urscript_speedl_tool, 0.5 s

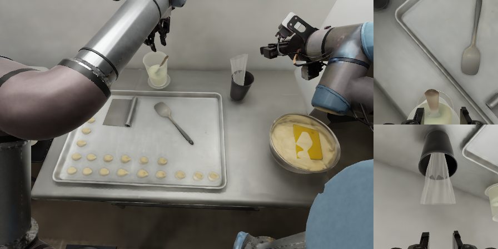R 267 433 565, -38 59 71, -89 -1 -46, 30. L -115 501 676, 6 100 -3, -70 2 -72, 46. Camera 752, -1 85 53, 100 1 0

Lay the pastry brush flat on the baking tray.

speedl(in_tool([0.000, 0.000, 0.000, 0.00, 0.00, 0.00]), a=5) # right
rq_move(167) # right
speedl(in_tool([-0.001, 0.002, -0.002, -0.01, 0.00, 0.01]), a=5) # left
rq_move(120) # left
